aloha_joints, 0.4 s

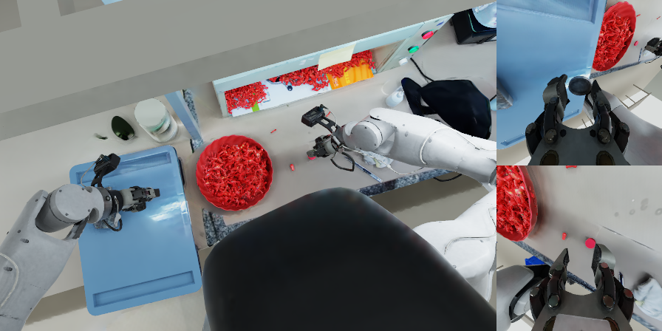R joints -44 -13 16 -108 4 8 40, 319 -268 71, 17 40 -90, 26 -90 -35, 45. L joints -4 -20 17 -104 -33 14 -53, 362 235 197, 0 -47 -88, -4 -88 47, 41. Camera 192 16 1040, 17 -7 -98, -39 -92 0
[-0.069, -0.357, 0.291, -1.810, -0.585, 0.253, -0.928, 0.34, -0.761, -0.226, 0.271, -1.892, 0.062, 0.139, 0.691, 0.37]

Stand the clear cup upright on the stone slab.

[-0.086, -0.314, 0.246, -1.775, -0.227, 0.349, -1.055, 0.29, -0.653, -0.521, 0.327, -1.777, -0.195, 0.510, 1.232, 0.36]
